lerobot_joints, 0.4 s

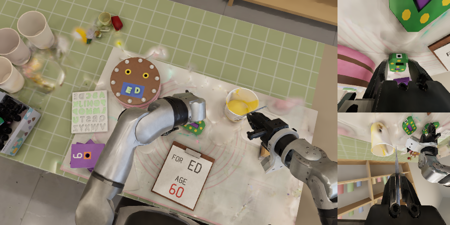R joints -78 -89 49 -12 -62 -52 -1, 309 -110 200, 52 57 -63, -59 78 22, 8. L joints -109 14 -125 35 -95 75 -31, 261 100 14, -21 30 -93, -84 -54 1, 40. Camera 78 9 924, 24 8 -97, 31 -95 0
{"right_j1.pos": -78.3, "right_j2.pos": -88.9, "right_j3.pos": 48.8, "right_j4.pos": -11.9, "right_j5.pos": -61.7, "right_j6.pos": -51.5, "right_j7.pos": -1.0, "right_grip.pos": 10, "left_j1.pos": -108.7, "left_j2.pos": 13.6, "left_j3.pos": -125.0, "left_j4.pos": 35.0, "left_j5.pos": -95.0, "left_j6.pos": 74.8, "left_j7.pos": -30.8, "left_grip.pos": 49}

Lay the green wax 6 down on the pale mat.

{"right_j1.pos": -78.3, "right_j2.pos": -88.9, "right_j3.pos": 48.8, "right_j4.pos": -11.9, "right_j5.pos": -61.7, "right_j6.pos": -51.5, "right_j7.pos": -1.0, "right_grip.pos": 0, "left_j1.pos": -113.3, "left_j2.pos": 15.3, "left_j3.pos": -125.0, "left_j4.pos": 31.0, "left_j5.pos": -93.2, "left_j6.pos": 74.4, "left_j7.pos": -34.2, "left_grip.pos": 0}
